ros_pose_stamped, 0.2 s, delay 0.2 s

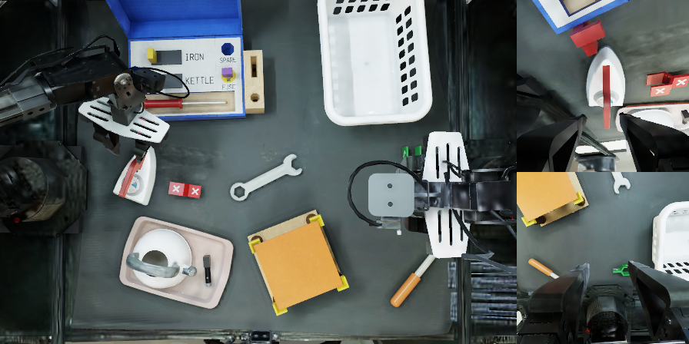R -6 -206 279, 1 24 -97, 100 1 1, 44. L 64 254 99, -47 17 -86, -36 -93 1, 36. Camera 0 -2 857, 4 1 -100, 0 -100 -1
right_pose: {position: {x: -0.0055, y: -0.2059, z: 0.2786}, orientation: {x: -0.699, y: -0.705, z: -0.089, w: 0.084}}
right_gripper: {position: 0.0438}
left_pose: {position: {x: 0.0644, y: 0.2540, z: 0.0992}, orientation: {x: -0.949, y: 0.176, z: 0.256, w: 0.044}}
left_gripper: {position: 0.0360}

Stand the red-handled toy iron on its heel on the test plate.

right_pose: {position: {x: -0.0054, y: -0.2059, z: 0.2788}, orientation: {x: -0.699, y: -0.705, z: -0.089, w: 0.084}}
right_gripper: {position: 0.0440}
left_pose: {position: {x: 0.0502, y: 0.2583, z: 0.0742}, orientation: {x: -0.950, y: 0.176, z: 0.254, w: 0.044}}
